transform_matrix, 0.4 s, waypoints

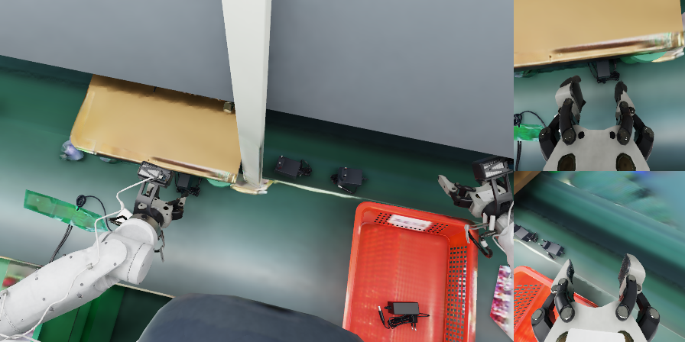R 514 -387 176, 73 42 -54, 50 -87 0, 84. L 350 244 74, 70 -4 -72, -10 -99 -3, 56. Camera 204 -1 1004, 25 6 -97, 22 -98 0
right matrix: 0.470 0.501 0.727 0.514 0.271 -0.865 0.422 -0.387 0.840 -0.002 -0.542 0.176; gripper: 0.084
left matrix: 0.712 -0.098 0.695 0.350 -0.094 -0.995 -0.044 0.244 0.696 -0.034 -0.717 0.074; gripper: 0.056

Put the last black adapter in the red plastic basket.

right matrix: 0.469 0.503 0.726 0.514 0.272 -0.864 0.423 -0.387 0.840 -0.001 -0.542 0.176
left matrix: 0.720 -0.063 0.692 0.355 -0.043 -0.998 -0.047 0.231 0.693 0.004 -0.721 0.072
